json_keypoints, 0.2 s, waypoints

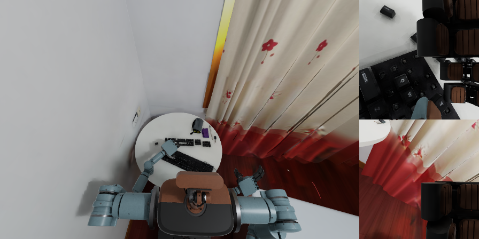R 276 -411 142, 78 1 -62, -4 100 -2, 144, tips -79 -43 124, -125 -203 92, -100 -217 87, -14 -82 62, 6 -92 53. L 476 124 51, 20 24 -95, 91 -40 9, 16, tips -71 83 99, -70 111 106, -45 115 102, -12 82 61, 8 92 54. Camera -103 67 1176, 64 1 -77, 3 -100 1
{"right": {"points": [182.4, -412.3, 216.4, 279.3, -492.7, 143.7, 273.4, -328.6, 139.7], "thumb": [-78.6, -42.5, 123.7], "index": [-125.0, -203.4, 92.3], "middle": [-100.4, -216.9, 86.6], "ring": [-14.2, -81.8, 61.7], "little": [5.5, -91.8, 52.7]}, "left": {"points": [451.9, 96.1, 165.4, 492.7, 117.1, 53.0, 459.5, 131.6, 49.5], "thumb": [-70.9, 83.0, 99.4], "index": [-70.4, 110.5, 105.9], "middle": [-45.4, 114.6, 102.1], "ring": [-12.1, 82.3, 60.8], "little": [8.3, 92.1, 54.0]}}

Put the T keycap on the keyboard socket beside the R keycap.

{"right": {"points": [182.4, -412.3, 216.4, 279.4, -492.5, 143.7, 273.4, -328.7, 139.8], "thumb": [-78.6, -42.7, 123.6], "index": [-125.5, -204.1, 91.5], "middle": [-100.7, -217.4, 86.0]}, "left": {"points": [428.8, 75.1, 164.2, 468.7, 94.2, 51.4, 438.0, 110.1, 48.5], "thumb": [-71.5, 82.6, 100.0], "index": [-70.4, 110.6, 106.0], "middle": [-45.3, 114.4, 102.0], "ring": [-12.1, 82.3, 61.0], "little": [8.3, 91.9, 53.8]}}
